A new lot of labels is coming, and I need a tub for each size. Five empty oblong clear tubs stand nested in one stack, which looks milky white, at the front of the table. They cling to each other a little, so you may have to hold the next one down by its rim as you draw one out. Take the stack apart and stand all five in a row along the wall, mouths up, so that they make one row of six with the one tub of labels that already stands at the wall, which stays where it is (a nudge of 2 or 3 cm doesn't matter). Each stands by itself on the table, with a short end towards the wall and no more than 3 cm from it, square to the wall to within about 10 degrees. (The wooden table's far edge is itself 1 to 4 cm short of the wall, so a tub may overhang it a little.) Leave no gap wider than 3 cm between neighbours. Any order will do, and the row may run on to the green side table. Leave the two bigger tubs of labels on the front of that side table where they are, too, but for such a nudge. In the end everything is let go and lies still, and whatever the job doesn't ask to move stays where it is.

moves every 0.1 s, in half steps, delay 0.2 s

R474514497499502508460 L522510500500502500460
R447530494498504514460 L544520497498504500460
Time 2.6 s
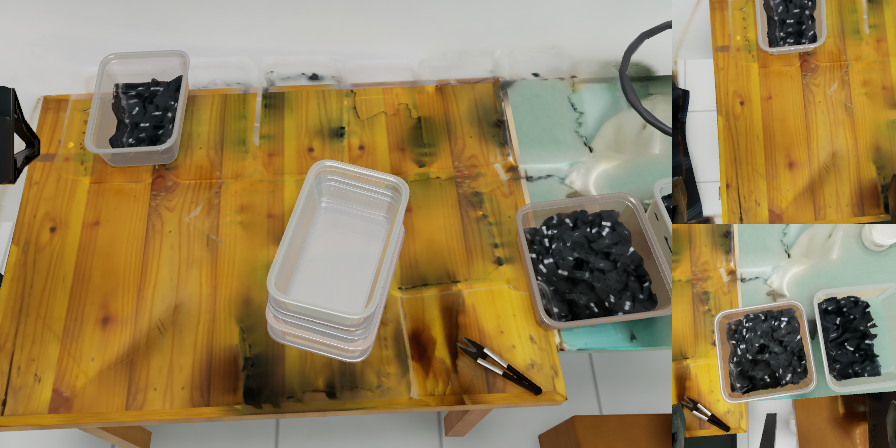C562 R582603320500589546600501499098 L427602322501588548600500498098

R445530492498504514460 L544520497498504500460
R434522487500508522460 L550516497502502500475
R432514487505512528460 L552514498506500499484
R426518488505512530470 L558518498504500500500
R420520488502512536485 L562520499504500498500
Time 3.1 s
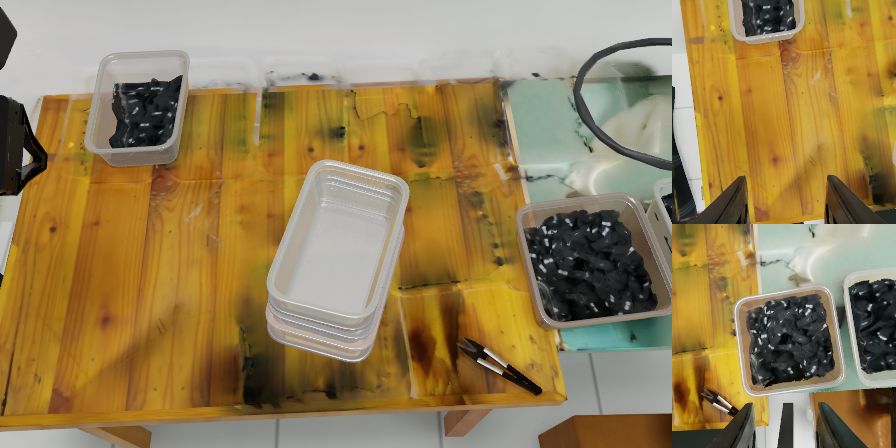C562 R572611319493591541600509497015 L437608321505590543600499491035

R419520491502514540500 L565522503504500498500
R427516494502512538500 L557520502504500498500
R427516492502512540500 L559518502504502498500
R423514492503512542500 L561520504504502498500
R429510492502510538500 L557518502
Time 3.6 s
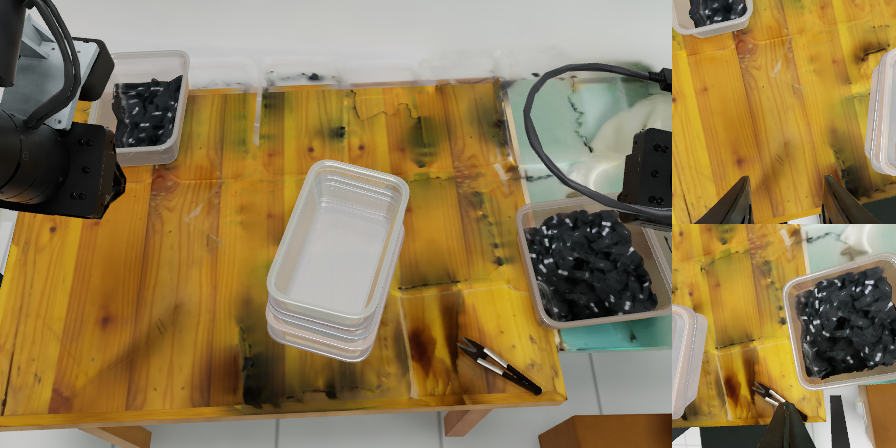C562 R559619317479590539596526490000 L451615320509591540599497484035

R425510492502510540500 L561524504502502498500
R421510494503512542500 L563526505500502498500
R427510494502510540500 L559528508
R421510494501510542500 L563534509498502498500
R415512497503510544500 L565536509498502498500
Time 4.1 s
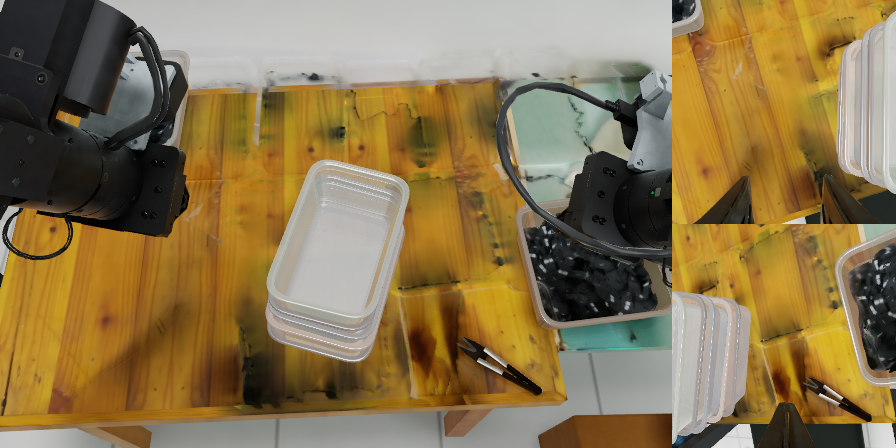C562 R546627314463585537587546482000 L466620318514592537597495476035

R419510495502508540500 L561532509
R417510495502510538500 L561532508500500500500
R420504501504510536500 L555530508
R421504498504508534500 L553528508502498500500
R434500501505508530500 L543526509
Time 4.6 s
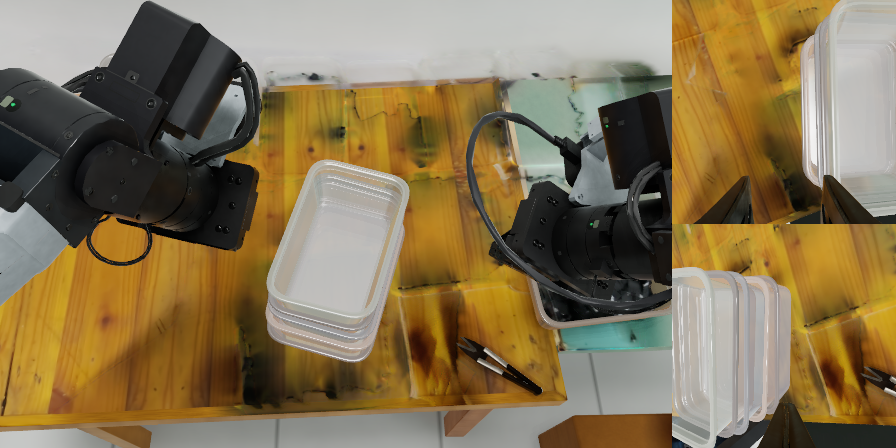C562 R533634312452579537578558477000 L477626318516593534596493472035

R444492504507508523500 L533520510
R454488505508506519500 L527516509502494502500
R462486504509504513500 L521514508502494502500
R472490505509504509500 L517514506
R476492505507504507500 L515510506
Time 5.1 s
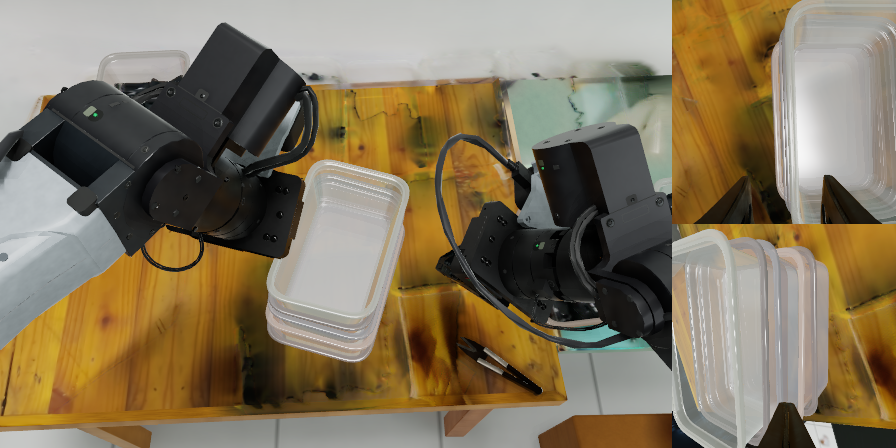C562 R523637311444574537570566474000 L485629318517593534595493471035

R480494504507504505500 L513512507
R482496502506502503500 L513514507
R482498502506502503500 L513514507
R486498501 L511512505
R490496503 L506510503
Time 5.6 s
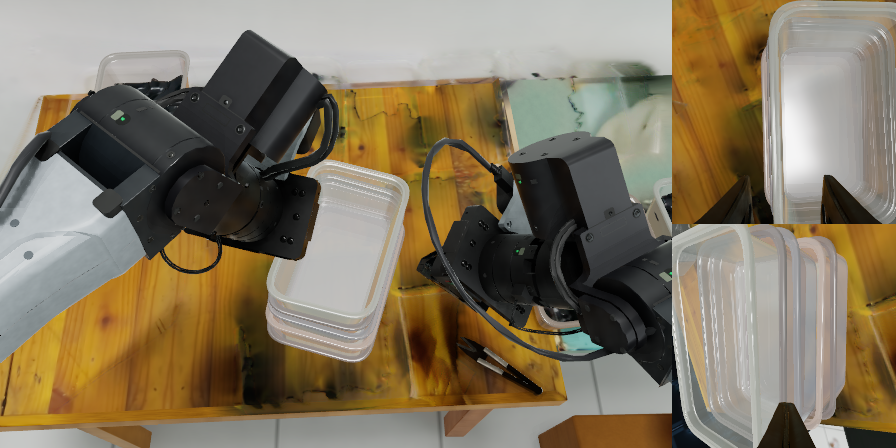C562 R519638311443573539569568474000 L487630318517592534596492472035

R494494503 L502508504
R496494502 L500506504
R496496502 L498508504
R496496500 L500508504
R496496500 L500506504
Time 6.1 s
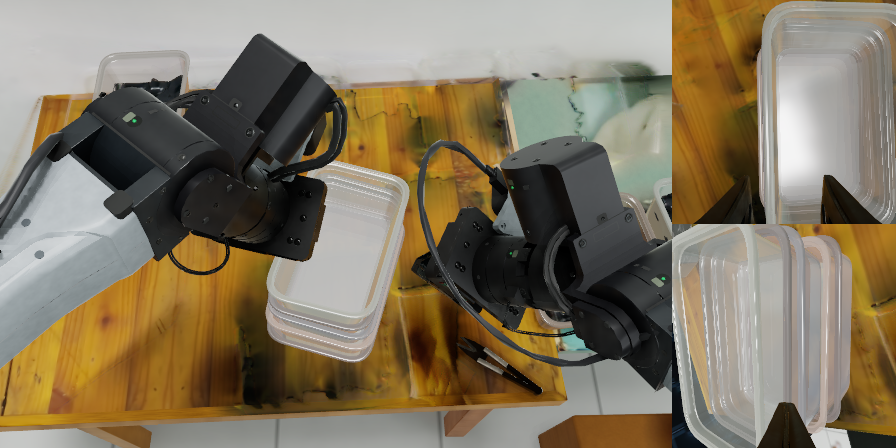C562 R519638311443572540568568474000 L488630318517592535596493472035

R498494500 L500506502
R498494500
R500496500
R500496500
hold
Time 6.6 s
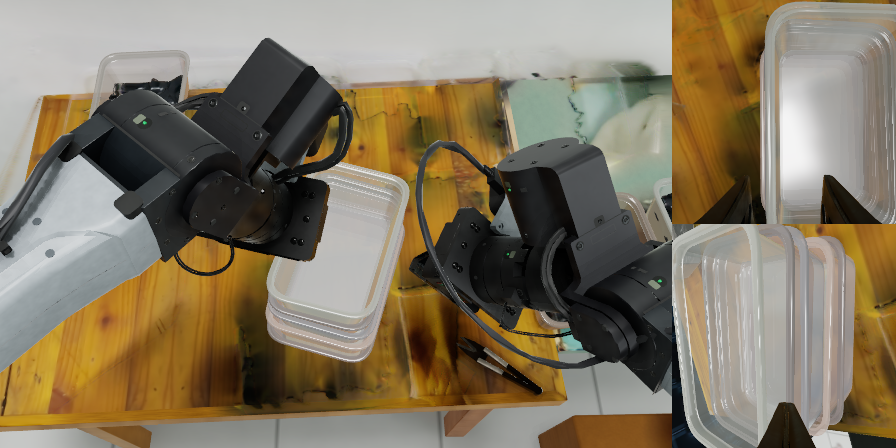C562 R518638311443571540568569475000 L488631319515592535596494473035

hold
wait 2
R496518500 L504514498
R492536499500498498500 L506530497
R484546502 L508540497
R477540507 L508534499502500496500
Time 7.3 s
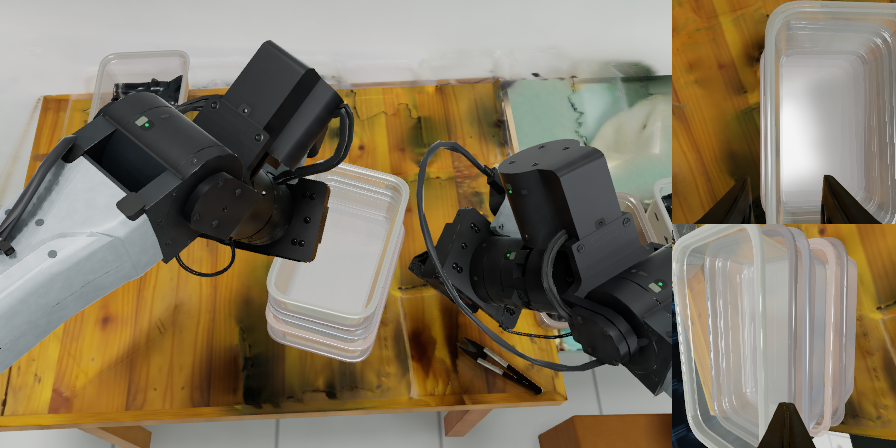C562 R518640311443571540568569475000 L488634318515593534596495473035

R473530513 L508522503504498496500
R477522514 L509516505505498493500
R483516514 L509510505505498493500
R487512511 L505510506506500495500
R489514509 L504506504504500496500
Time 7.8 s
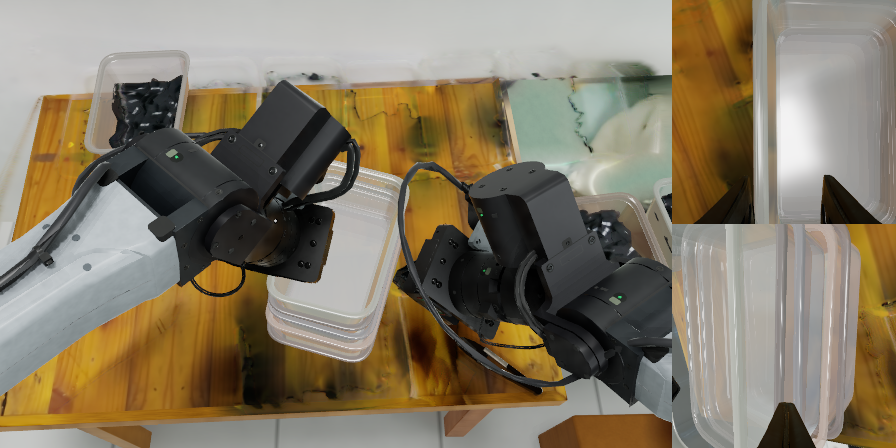C562 R514644311442571540568569477000 L489642317515593533596495473035

R491514507 L504500504
R489514507 L504494504
R485512508 L504492502
R485512508 L502492502
R489508509 L502492500
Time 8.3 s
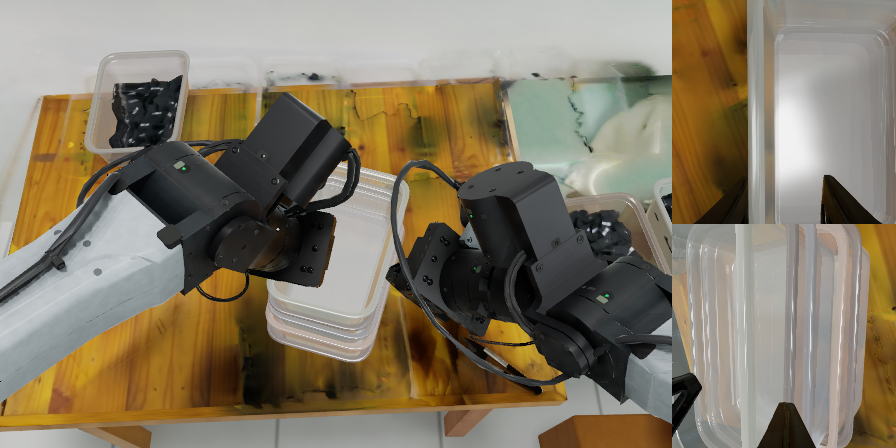C562 R512645312442571541568569477000 L489644318515593534596494473035

R493504511 L500492500
R495502511 L500494500
R495502509 L500494500
R495502509 L500494500
R495500509 L500494500
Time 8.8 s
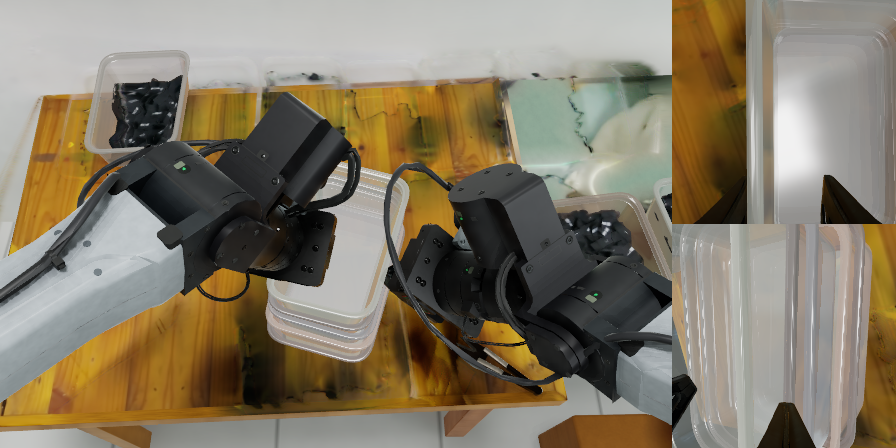C562 R511646312443571540569569476000 L489643318515593534596494473035

R495494507 L500494500
R495490507 L500494500
R496490504 L500494500
R498496502
hold
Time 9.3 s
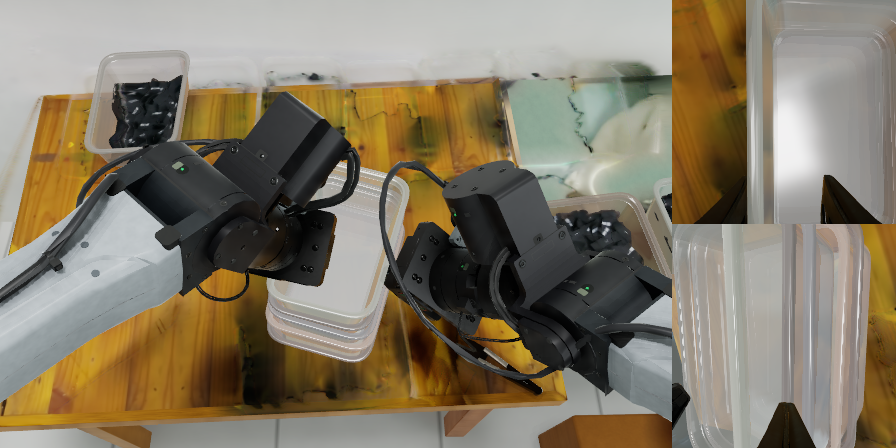C562 R511646313443572540569568476000 L489643318516592535596493473035

hold
hold
L500500500500500500465
L500500500500500500465
L502500500500500500486
R496498498 L508500497
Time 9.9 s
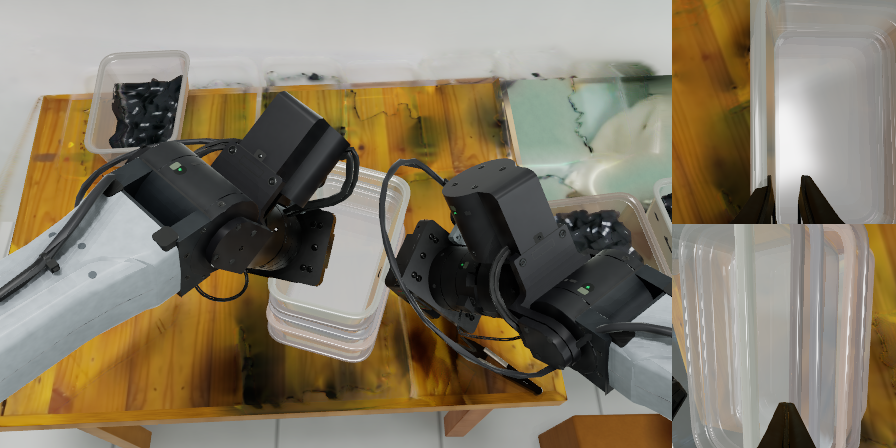C562 R511646313444572541569568475000 L488643318514592536597495474002

R498498498 L508500497
L508500497
R498498498 L510488501
R498498498 L513476505
L515464504
L515456506
L513452505
L508454499
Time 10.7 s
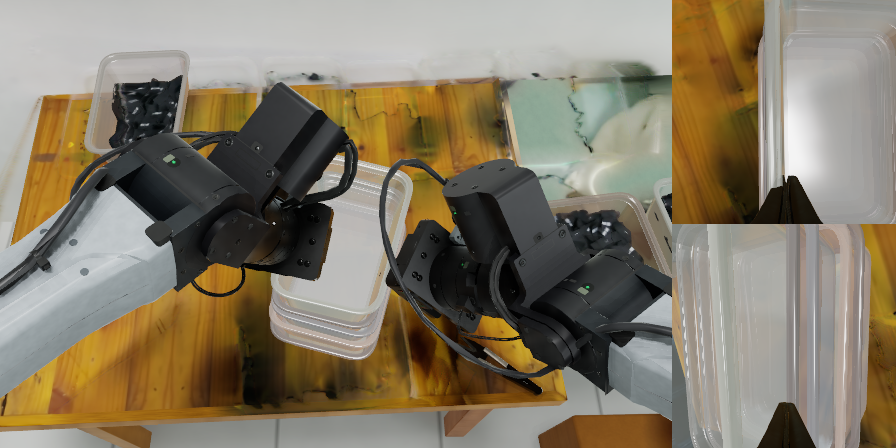C562 R511646313444572541569568475000 L489638319516592537596494474002

L504458496
L501464492494500503499
L493486491493500507499
R504504500 L493500491491500509499
R506506499 L495502494493500507499
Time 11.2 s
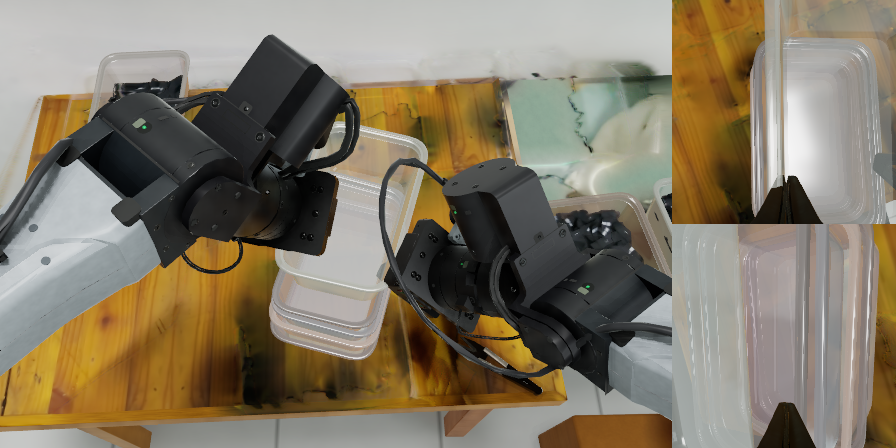C562 R510645313442571540568569476000 L490629320518590538596492473002

R506506501 L498502496494500505499
R506506499 L500502498494500505499
R504504500 L500502498494500505499
R504504500
R504504500
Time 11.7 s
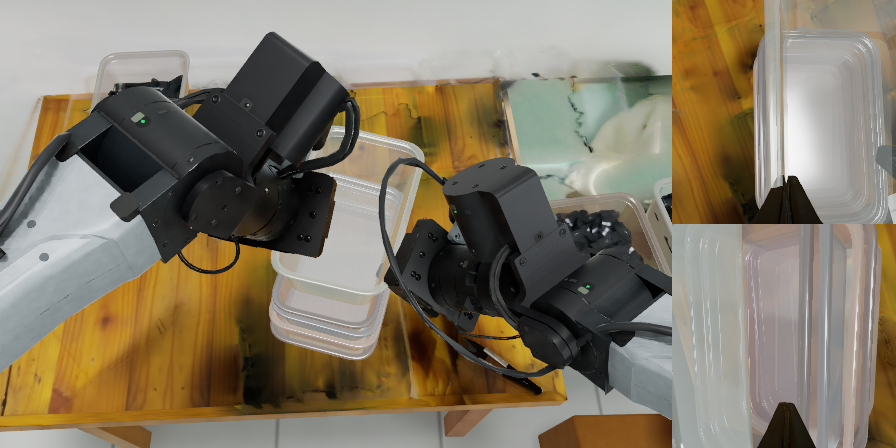C562 R510645313442571540568569476000 L490629319517592536596493473002

R504504500
R504504500
R504504498
R504504498
R504504498
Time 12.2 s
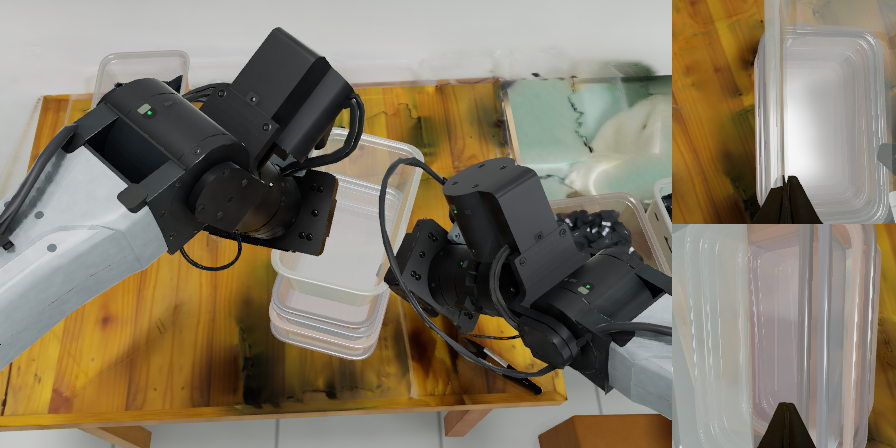C562 R510645313442571540568569476000 L490629319516592535596494473002

R502504498
R502504498
R502504498
R502504498
R502504498
R502502498
R502502498
hold
R510500497498498500500 L483494526502496500498
R520496498 L467488550502494500498
R516496496 L471488547
R518490496 L458488557504496500498
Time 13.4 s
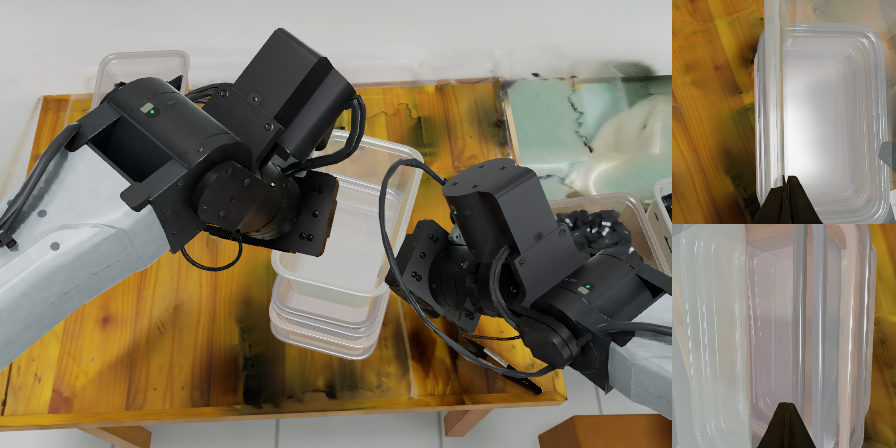C562 R512646313444572540569568475000 L490628320516592535596493474002

R513484493499496506500 L454494557502498502498
R515482492499494506500 L445492570502496502499
R513482493499494508500 L440492577504494502499
R511480491499494508500 L440494575504494502498
R509478491501494508500 L441496573502494502498
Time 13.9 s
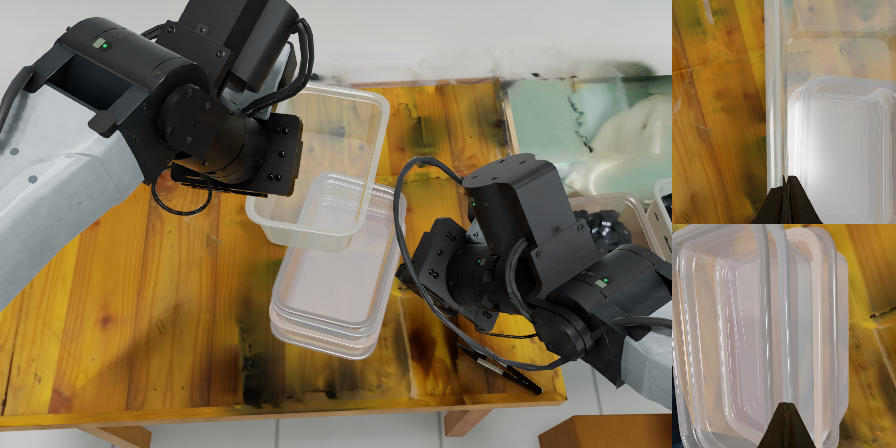C562 R516647313446574539570566473000 L481625334515591538598491482002

R505480491501494508500 L442502575504494502498
R499482492501494508500 L442510575504494502498
R495484492501494508500 L441516573504494502498
R493484495503494508500 L446522578506494499498
R494482497503494508500 L449528584508494499498
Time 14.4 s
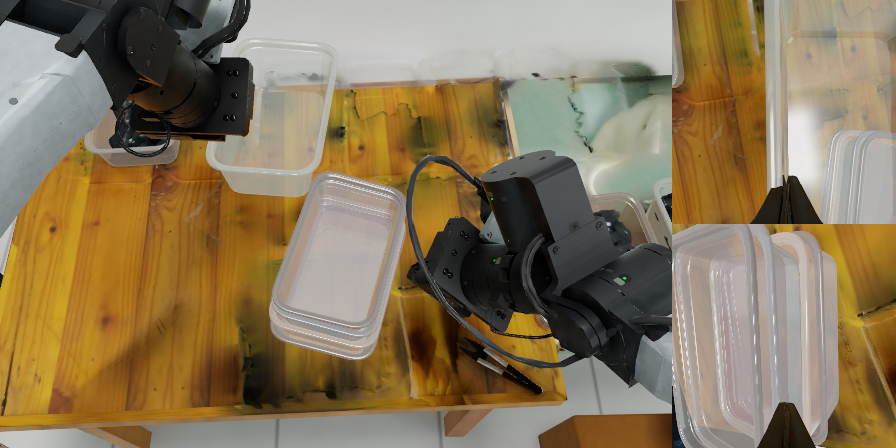C562 R518646313445574538570566473000 L470626347512591539599491491002

R494482497503496508500 L451532584510494499499
R496486496503496506500 L454542581512494499499
R496490498 L458548579512494499498
R498496500 L460554577512494499498
L463570570510496499498
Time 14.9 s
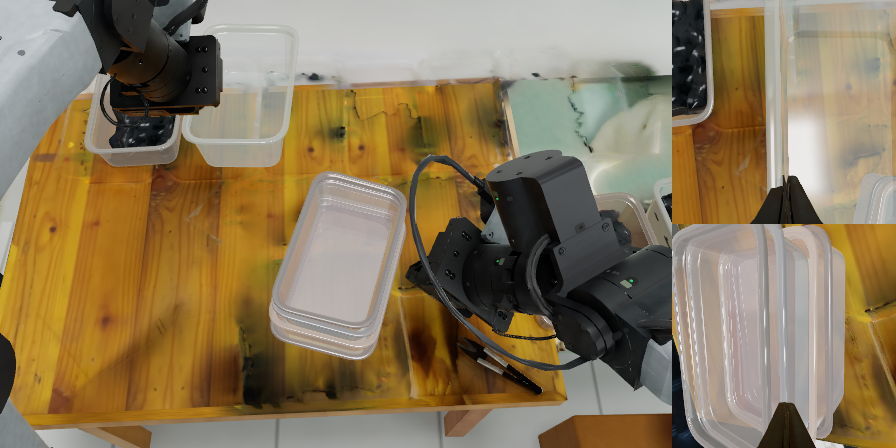C562 R518644312442572538569568475000 L461633360510591540600490498002

L464582562508498499498
L464590556506500501498
L467590552506500501498
L471584547506502501498
L476574541506502501499
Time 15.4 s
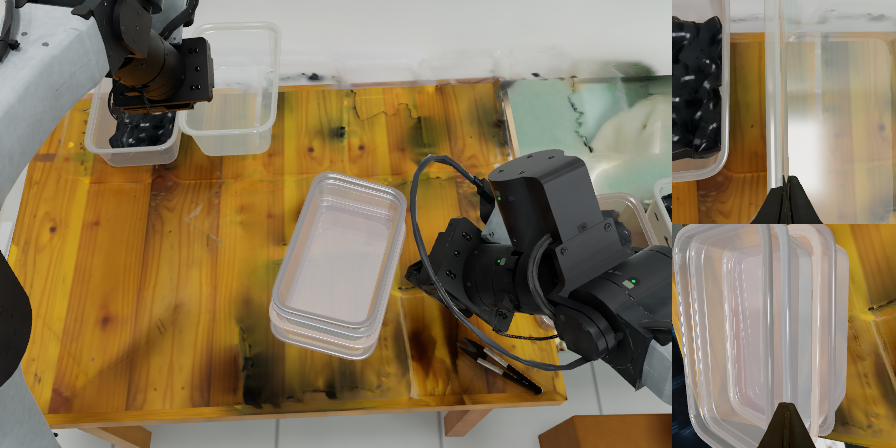C562 R517644312442572538569568475000 L456647370509590542599489501002

L478562535506504501498
L479550526506504501499
L480546520
L481544514
L481544512
